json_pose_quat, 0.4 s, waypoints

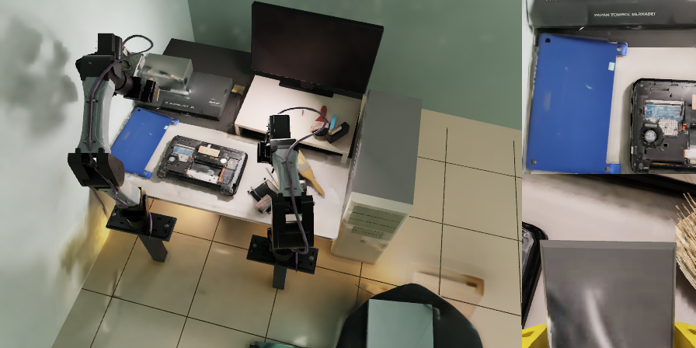R 269 -139 125, 46 21 -86, 26 -96 -10, 54. L 275 276 306, 47 -1 -88, 1 -100 1, 94. Camera -473 -274 1284, 49 12 -86, 23 -97 0
{"right": {"position": [0.269, -0.139, 0.125], "rotation": [0.080, -0.958, -0.115, -0.251], "gripper": 0.054}, "left": {"position": [0.275, 0.276, 0.306], "rotation": [0.004, 0.970, 0.005, 0.242], "gripper": 0.094}}

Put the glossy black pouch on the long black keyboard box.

{"right": {"position": [0.369, -0.010, 0.124], "rotation": [0.100, -0.927, -0.184, -0.311], "gripper": 0.013}}
